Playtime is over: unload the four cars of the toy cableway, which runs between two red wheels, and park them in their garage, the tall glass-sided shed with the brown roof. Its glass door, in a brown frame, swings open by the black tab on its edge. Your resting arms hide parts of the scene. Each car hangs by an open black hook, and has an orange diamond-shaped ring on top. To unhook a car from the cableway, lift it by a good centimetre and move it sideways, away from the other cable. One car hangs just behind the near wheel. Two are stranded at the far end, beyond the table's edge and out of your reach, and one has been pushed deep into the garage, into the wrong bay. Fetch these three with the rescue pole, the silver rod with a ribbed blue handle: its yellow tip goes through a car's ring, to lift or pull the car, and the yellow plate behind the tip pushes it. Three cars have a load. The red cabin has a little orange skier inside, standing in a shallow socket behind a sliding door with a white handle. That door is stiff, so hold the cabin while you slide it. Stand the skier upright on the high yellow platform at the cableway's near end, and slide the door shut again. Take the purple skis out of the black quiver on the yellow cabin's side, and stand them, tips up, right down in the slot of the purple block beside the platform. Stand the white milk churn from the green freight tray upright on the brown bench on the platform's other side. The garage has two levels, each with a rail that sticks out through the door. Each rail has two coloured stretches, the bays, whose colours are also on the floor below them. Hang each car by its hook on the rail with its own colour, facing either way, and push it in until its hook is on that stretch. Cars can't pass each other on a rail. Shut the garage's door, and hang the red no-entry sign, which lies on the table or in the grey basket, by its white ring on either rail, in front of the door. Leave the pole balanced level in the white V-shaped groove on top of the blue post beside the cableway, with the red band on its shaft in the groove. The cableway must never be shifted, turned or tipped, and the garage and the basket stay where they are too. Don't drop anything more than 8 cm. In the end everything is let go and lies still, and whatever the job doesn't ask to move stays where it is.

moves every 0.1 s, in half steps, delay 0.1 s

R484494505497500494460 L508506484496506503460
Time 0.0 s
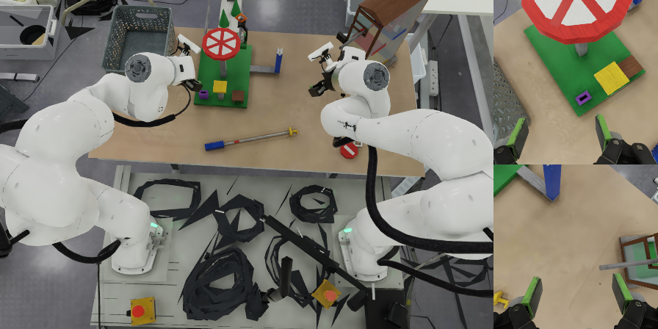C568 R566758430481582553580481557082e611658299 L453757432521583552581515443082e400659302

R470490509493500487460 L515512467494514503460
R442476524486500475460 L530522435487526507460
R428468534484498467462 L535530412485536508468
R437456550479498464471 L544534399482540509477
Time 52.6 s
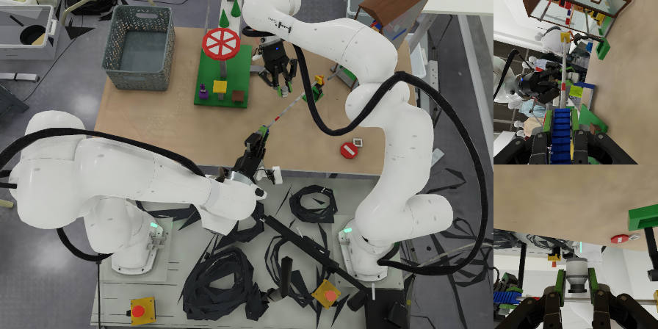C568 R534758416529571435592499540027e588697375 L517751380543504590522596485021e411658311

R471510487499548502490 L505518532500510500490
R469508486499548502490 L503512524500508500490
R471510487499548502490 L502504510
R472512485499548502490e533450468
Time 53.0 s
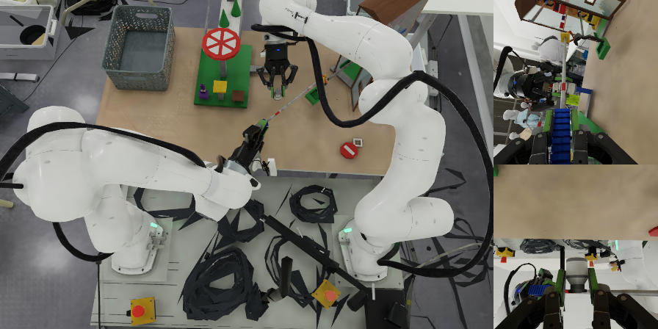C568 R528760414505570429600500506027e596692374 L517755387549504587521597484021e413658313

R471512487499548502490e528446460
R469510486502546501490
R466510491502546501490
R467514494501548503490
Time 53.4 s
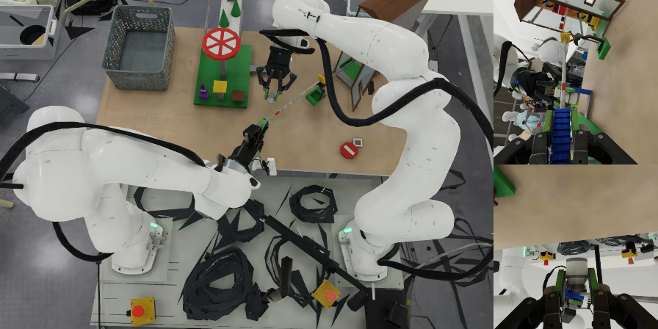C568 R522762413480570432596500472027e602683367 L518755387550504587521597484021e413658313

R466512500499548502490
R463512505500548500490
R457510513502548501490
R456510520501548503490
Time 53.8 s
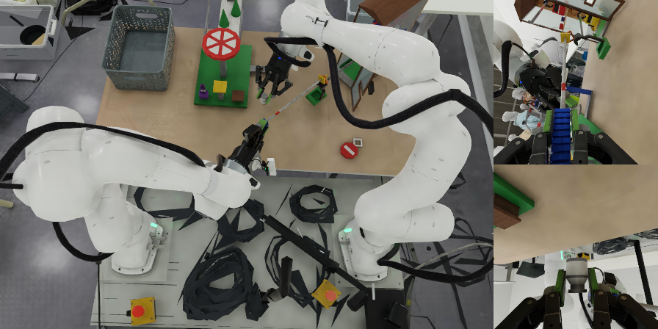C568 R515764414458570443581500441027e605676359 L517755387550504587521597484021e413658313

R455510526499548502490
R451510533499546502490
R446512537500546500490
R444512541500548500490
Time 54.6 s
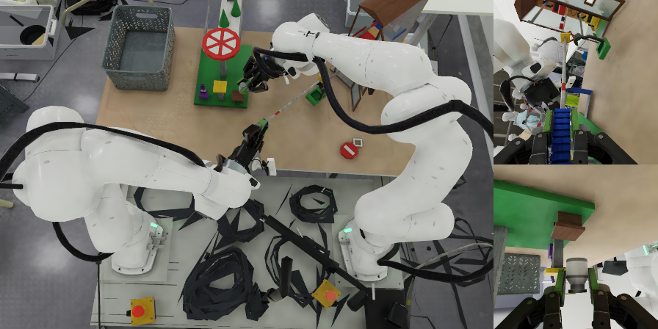C568 R496770429431570480528500404027e601672354 L517755387550504587521596484021e413658313

R485540510499512502490
R494532508
R499512502
hold
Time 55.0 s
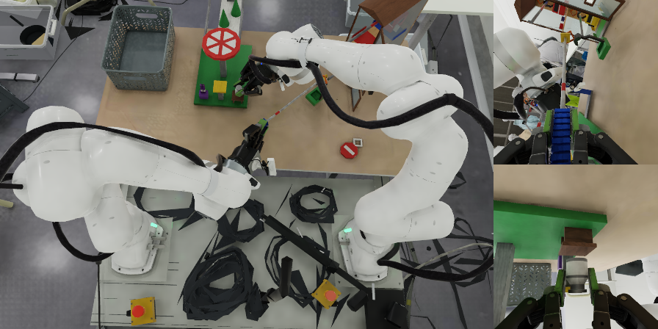C568 R493777431430570485520500402027e600675357 L517755387550504587521596484021e413658313

R497496501
R497498501
hold
hold
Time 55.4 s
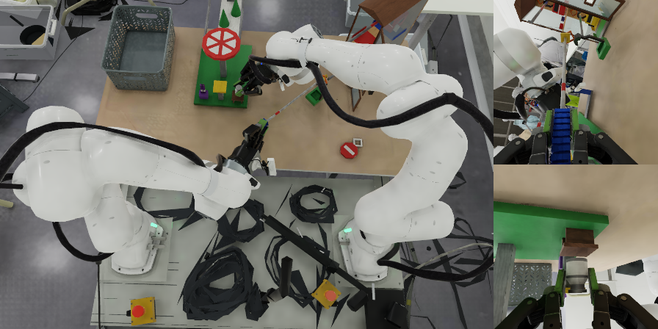C568 R493777431429569485520500402027e600675358 L517755387550504587521596484021e413658313

hold
R498502499
R498504499
R496510498
R496514500
R497512501
R499508502
R500502500500500500514
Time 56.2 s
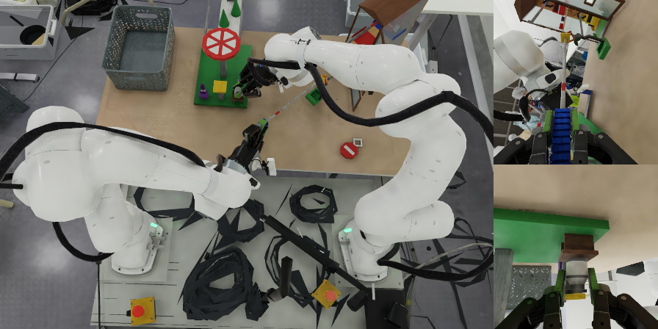C568 R492779431429569486520500402027e600676359 L517755387550504587521597484021e413658313

R500502500500500500512
R500500500500500500512
R500500500500500500505
hold
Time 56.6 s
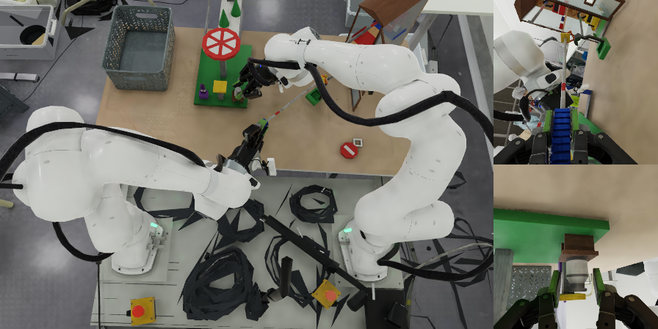C568 R492779431429569486520500402039e600676359 L517755387550504587521597484021e413658313

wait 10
R506494501 L504502502
R510488503 L506502506
R525468504 L514502512
R534454504 L520502517
R545438501500494500540 L529504522
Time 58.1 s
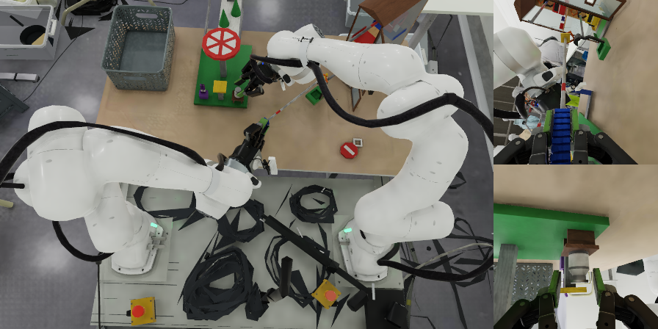C568 R495776432429569486520500402039e601674357 L519755388549504587521596484021e415659314

R548432498500488500540 L532504526
R558432492499474497540 L536506530
R567434488499462497532 L537506533
R571438486499454497523 L534508534
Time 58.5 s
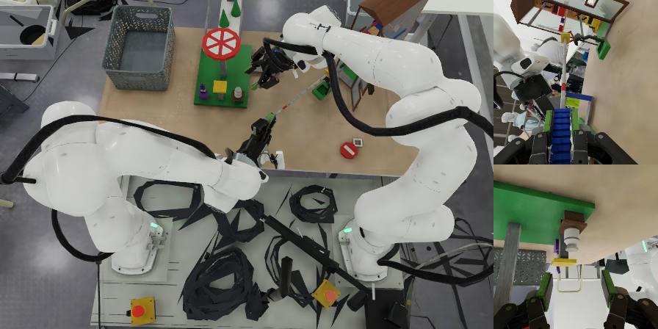C568 R505762431432570477533501405063e604670351 L525755393549504587521596484021e420660317

R573440487499454497515 L533510531
R571440486499452497506 L529512527
R570440487499452497500 L527514526
R575440483499452497500 L524514524
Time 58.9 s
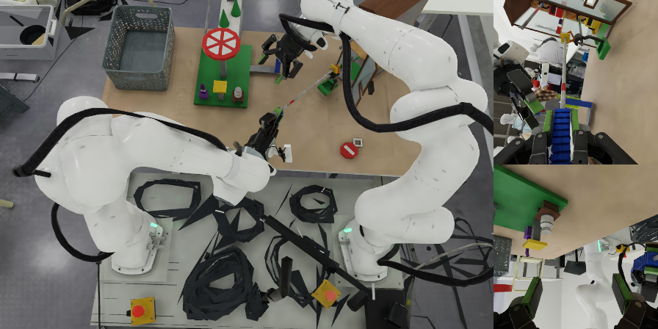C568 R520749428444570456562501422082e608671353 L530757399549504587520597484021e426661321

R577440479499452497500 L524514524500502500490
R579438470501452498500 L528512524
R581436466500452500500 L531510528499502502490
R586436457502452501500 L537506533
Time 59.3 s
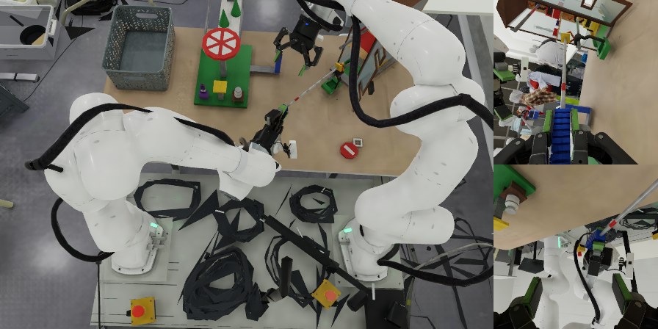C568 R535736422463571440586501448082e609674357 L535759404550504587520597484021e431663325

R590436455502452501500 L540504535496502503490
R592438449503452499500 L549502540
R594436446503452499500 L552502543
R592436449503454499500 L555500545499500502490
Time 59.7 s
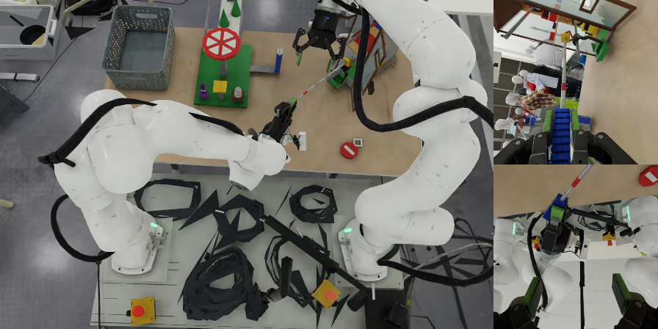C568 R553722412485571431598504482082e610672355 L543759411550506586519596482021e436666329

R592436454501454498500 L556504543
R591436460499452497500 L553500542498500504490
R589436464499452497500 L546500540
R588436470498452495500e484484471 L536502530
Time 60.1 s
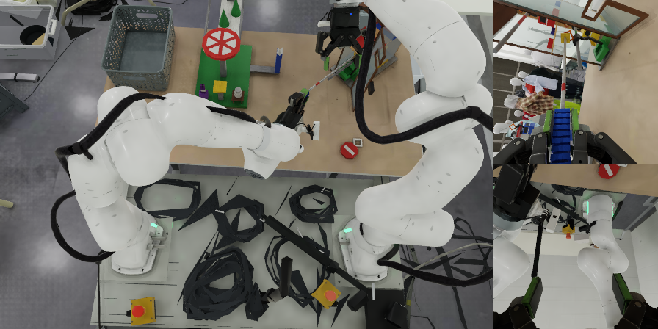C568 R571709403509571430599504516082e609669350 L554758419550508586518597481021e443670334

R590434471498454495500 L530502525
R588434474499452493500 L521506516
R589436477498452495500 L515504515
R589438477497454494500 L504504505
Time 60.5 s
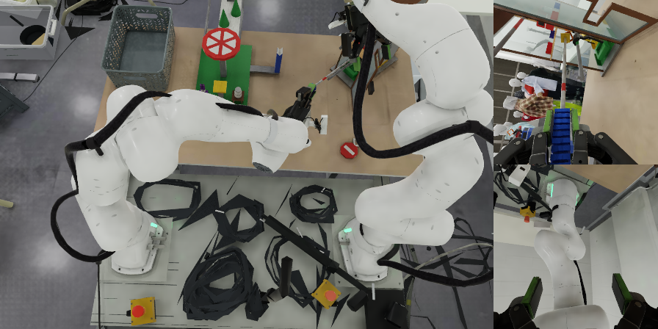C568 R588695397533570437587502549082e606665342 L559758423550508586518597481021e446673336

R586440475498454492500 L496504498
R568454482499466493500 L487506491
R548468487498476495500 L481504485
R522490496496490498500 L473504479
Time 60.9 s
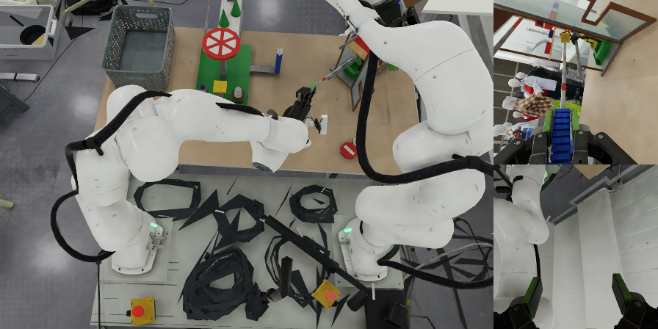C568 R603684392552568448570501572082e602661329 L558758423550508586517597481021e445672336

R514498503 L472504476
R504500502 L452506463504500497490
L436506450
L418506432
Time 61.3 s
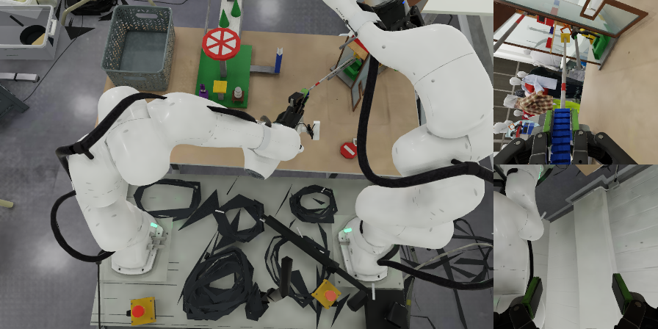C568 R605683392554567449568501573082e602660327 L551759417550507586518597481021e441669333

L416502428
L432502448
L453504466502500496490
L483504489
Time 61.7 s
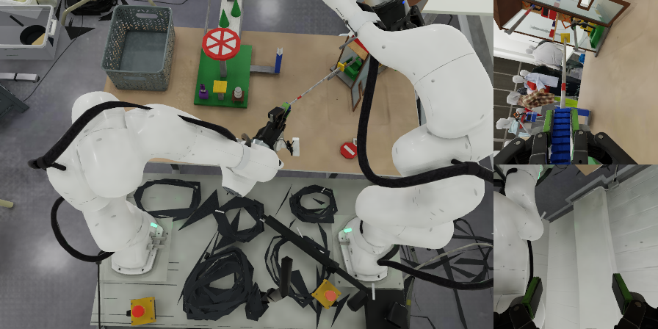C568 R605683393554567449568501573082e602660327 L536759404550506586518597482021e432663326

L495504497
hold
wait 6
L504478488499506502490
L507456479501510503490
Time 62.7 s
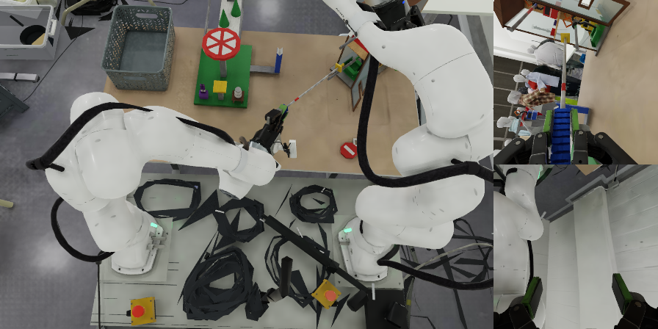C568 R605683393554567449568501573082e602660327 L535760403551505586519597483021e429663324

L503410461500518504490
L496384448500520504490
L472378442501512503490
L452386445
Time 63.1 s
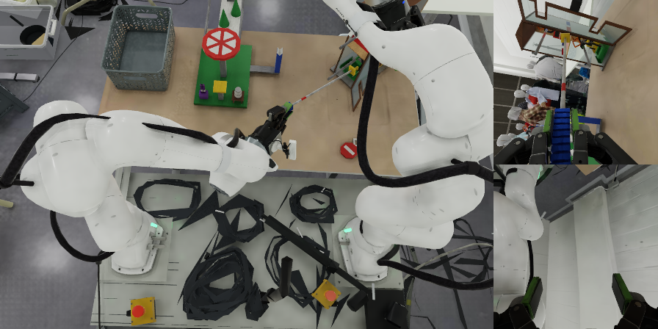C568 R605683393554567449568501573082e602660327 L536741395561506579515597481021e414659316

L430412452501486498490
L422414459499478497490
L449440502499480497490
L486462540498488499490
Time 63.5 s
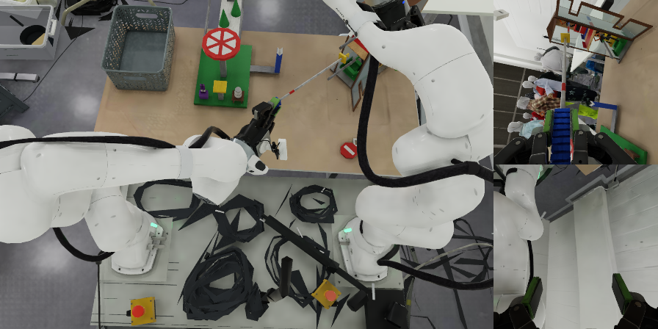C568 R605683393554567449568501573082e602660327 L523721387554504584519597483021e394659304

L535494575
L565500578
L581498565
L577498564
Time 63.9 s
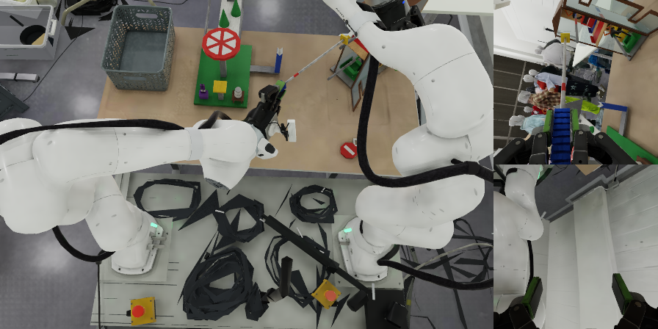C568 R605683393554567449568501573082e602660327 L530718400550505586520596483021e402658308

L575496560
L576498558
L557500546
L540498531
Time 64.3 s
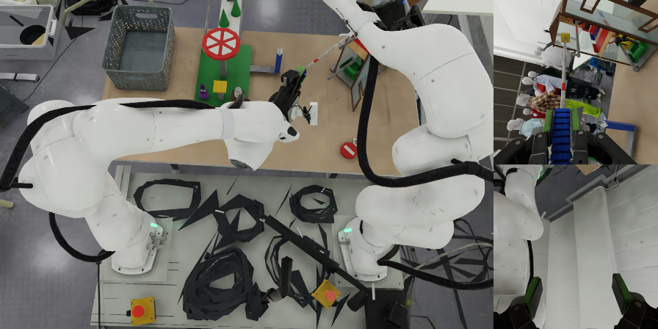C568 R605683393554567449568501573082e602660327 L545718412550505586520596483021e416659318

L515496510
L504496502
hold
hold
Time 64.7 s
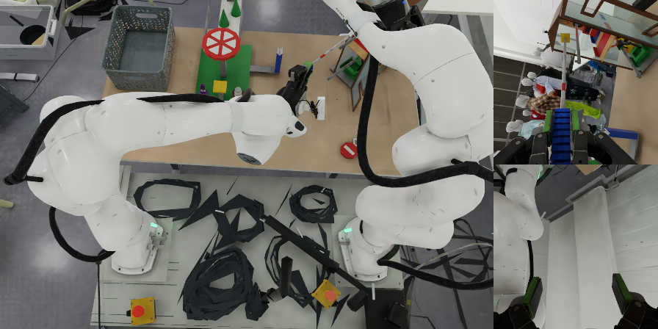C568 R605683393554567449568501573082e602660327 L548718415550505586520596483021e421660322

hold
L508498506
L518498514
L539496530498500504490
L553496542
L561492548496500503490
L559494547
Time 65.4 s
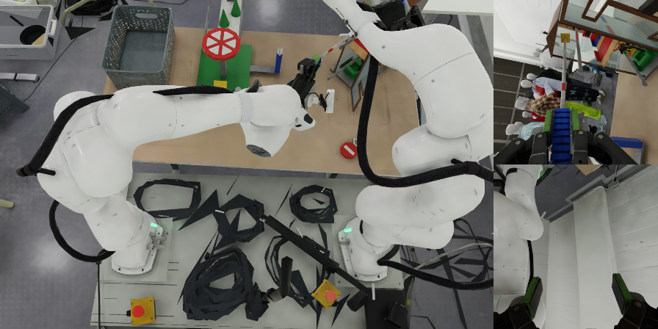C568 R605683393554567449568501573082e602660327 L556717421550506586518597482021e427662326

L560494545495500504490
L559492547
L561492548495500504490
L559494547
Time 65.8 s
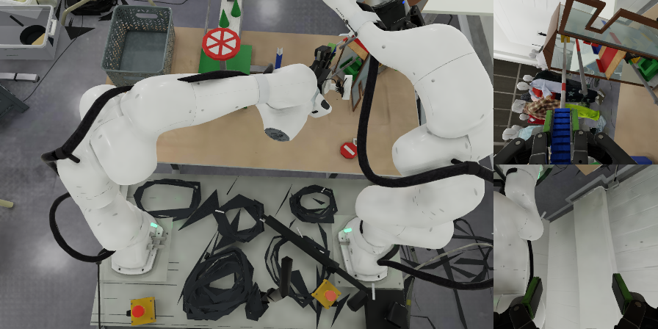C568 R605683393554567449568501573082e602660327 L567715430550509586516597480021e437667333

L554496540
L547494536499500502490
L534498525
L527498521
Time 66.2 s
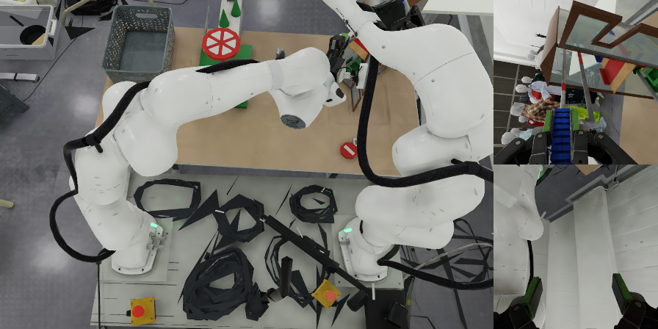C568 R605683393554567449568501573082e602660327 L577715438550510586515597480021e445673340

L520502513
L519502510
L512506502
L509508496
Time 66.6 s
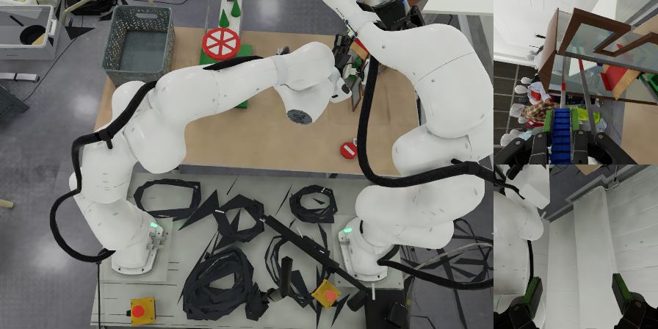C568 R605683393554567449568501573082e602660327 L581715441550511586515597480021e448676342

L504508493
L503504495
L497502496
L496502495
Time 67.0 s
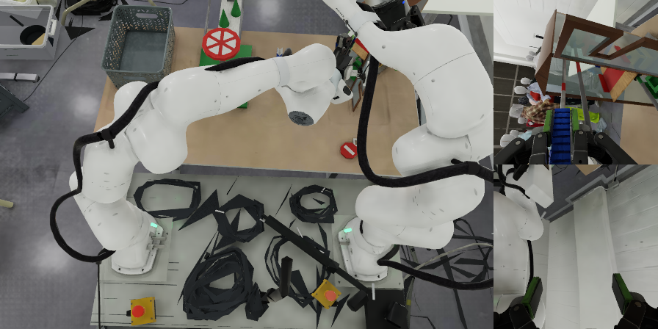C568 R605683393554567449568501573082e602660327 L582716440550511586514597479021e448677342

L488502489
L482502483
L468504471
L460504465
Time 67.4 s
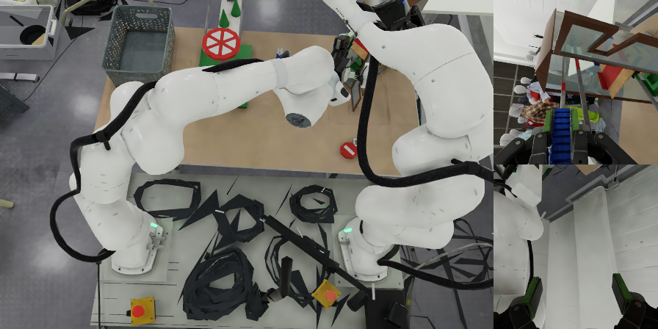C568 R605683393554567449568501573082e602660327 L579716438550511586514597479021e446675340

L448504457
L445504455502500496490
L441506453
L443506454
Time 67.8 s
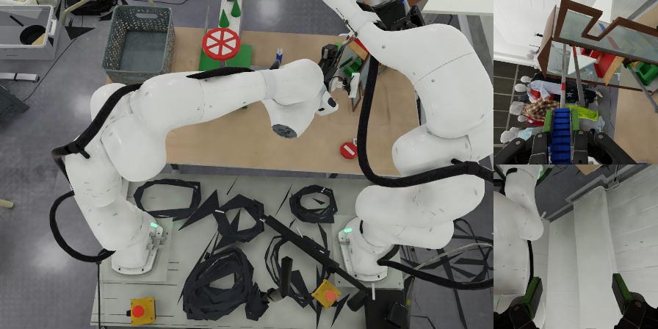C568 R605683393554567449568501573082e602660327 L570717430551510586515597480021e438668334

L444504452501500498490
L443504454
L441506453502498496490
L444506452
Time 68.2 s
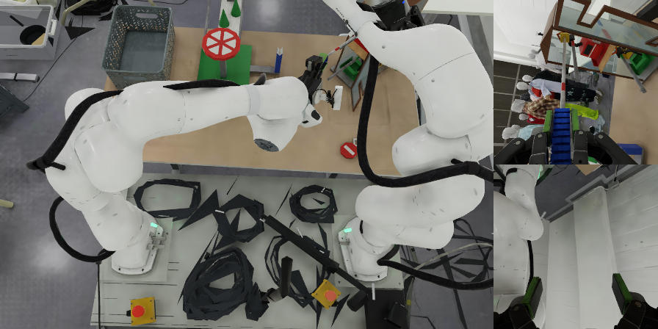C568 R605683393554567449568501573082e602660327 L558718421551509586516597480021e429663327

L444504452504500497490
L443504454
L442504456
L444504452502498496490
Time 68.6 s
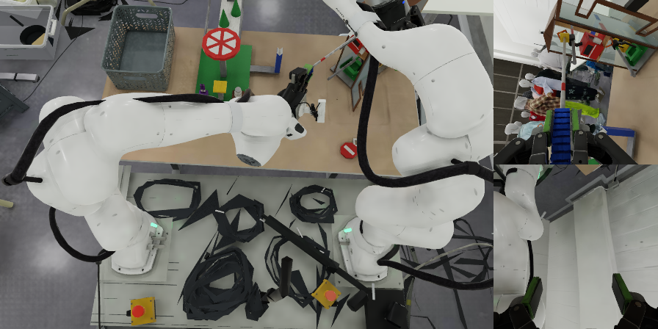C568 R605683393554567449568501573082e602660327 L547719412551507586517597481021e419660320

L450504458
L456506463
L469504477
L479500484
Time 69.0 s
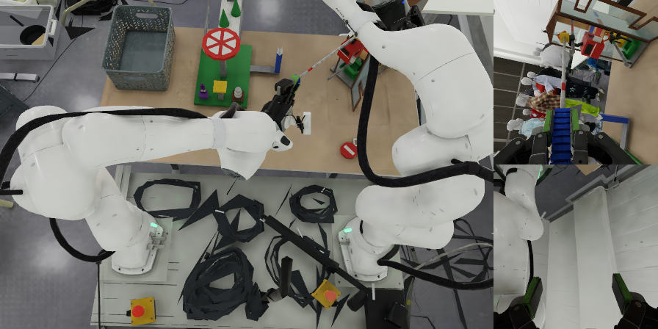C568 R605683393554567449568501573082e602660327 L538720404551506586519597482021e411658314

L493500496501500498490
L501498503
L506492510502500496490
L507488513
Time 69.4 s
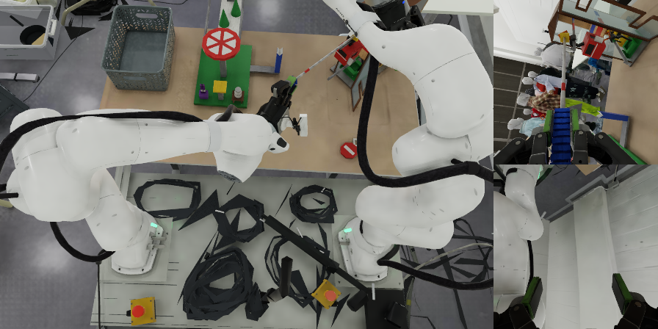C568 R605683393554567449568501573082e602660327 L536720403551505586520597483021e409658313

L506484510504500497490
L503482506
L501482503
L502484501502500496490
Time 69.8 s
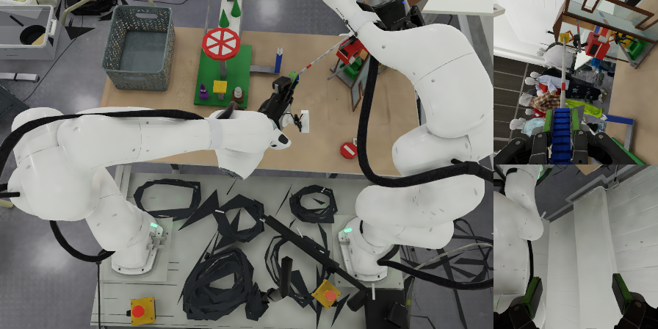C568 R605683393554567449568501573082e602660327 L537717405551503586521597484021e410658313

L498492499
hold
hold
L501496498
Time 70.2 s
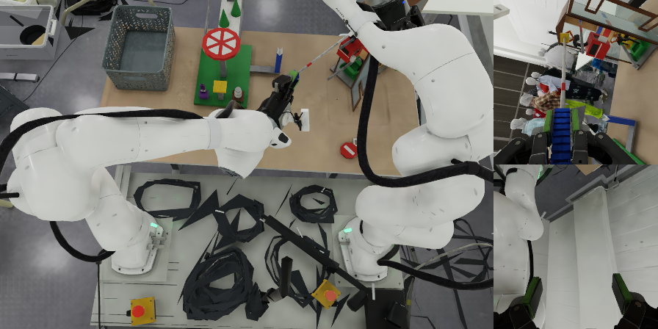C568 R605683393554567449568501573082e602660327 L537716405551502586522596485021e409658313

L501496498
hold
hold
hold
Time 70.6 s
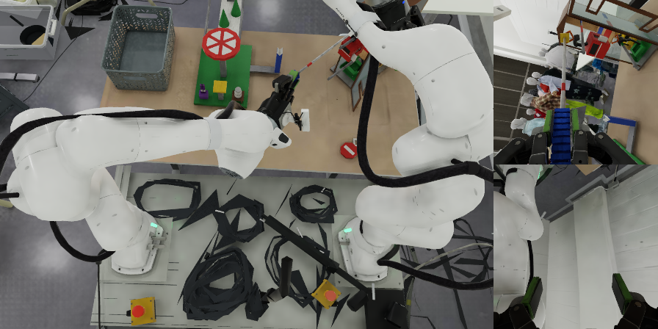C568 R605683393554567449568501573082e602660327 L537715405551502586522596485021e409658313

hold
hold
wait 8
L495500497
L489498494
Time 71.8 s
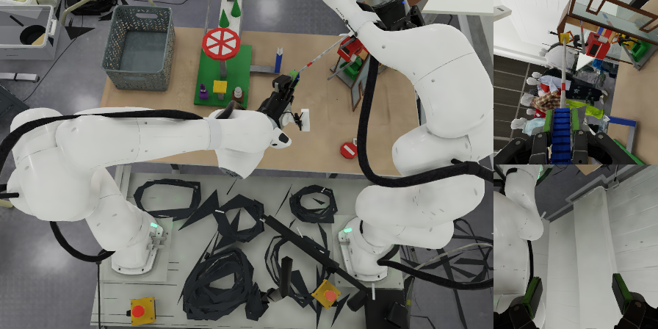C568 R605683393554567449568501573082e602660327 L537715405551502586522596485021e409658312

L480498487
L473498483
L462500473
L456500468
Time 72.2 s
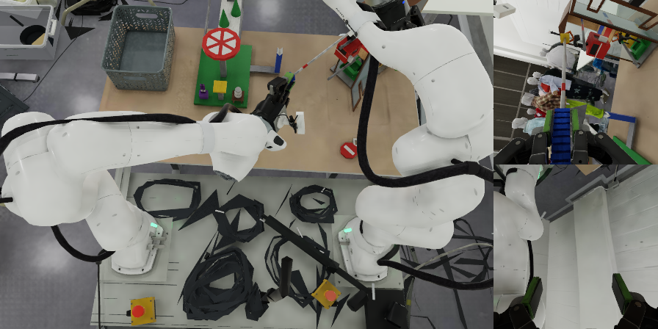C568 R605683393554567449568501573082e602660327 L533715402551501586522596485021e404658310

L447500458
L442500456
R482512509501498503500 L448502448499498502490
R465524515 L458506444499496502490
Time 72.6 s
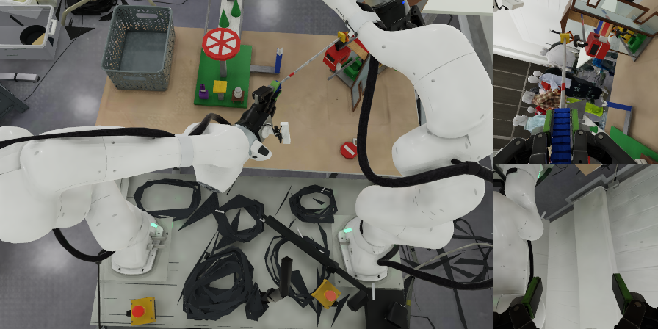C568 R604683393554567449568501574082e602661328 L523715394551501586522596485021e394660302

R427548531502498508500 L476512435497494501490
R404564540502496513500 L485516431500490500490
R391572548502496513500 L502520420499488502490
R394568546501496507500 L513526416499486502490
